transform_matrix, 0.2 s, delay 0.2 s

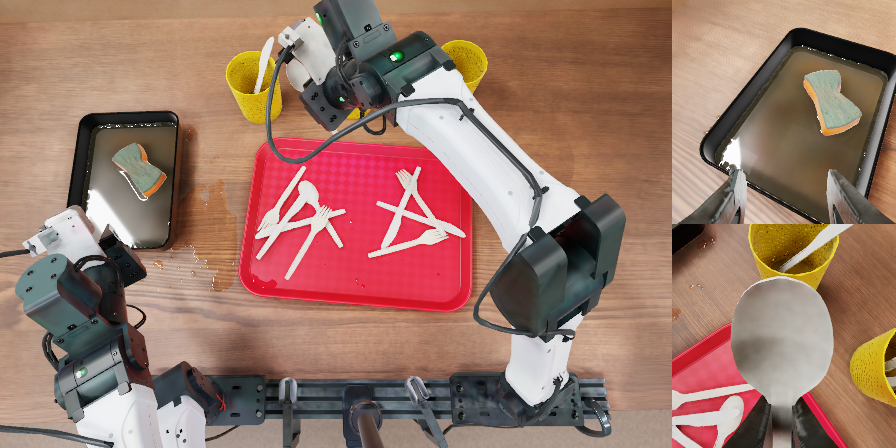R 434 59 204, 39 44 -81, 75 -66 0, 10. L 232 377 162, 76 40 -52, 47 -88 0, 42. Camera 55 30 790, 29 0 -96, -2 -100 -1
right matrix: 0.529 0.754 0.389 0.434 0.609 -0.657 0.444 0.059 0.590 0.002 -0.807 0.204; gripper: 0.010
left matrix: 0.455 0.471 0.755 0.232 0.241 -0.882 0.405 0.377 0.857 -0.002 -0.515 0.162; gripper: 0.042

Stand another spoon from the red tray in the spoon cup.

right matrix: 0.668 0.418 0.616 0.479 0.314 -0.908 0.276 0.028 0.675 0.009 -0.738 0.229; gripper: 0.000
left matrix: 0.456 0.471 0.755 0.231 0.242 -0.882 0.405 0.377 0.857 -0.002 -0.516 0.162; gripper: 0.041
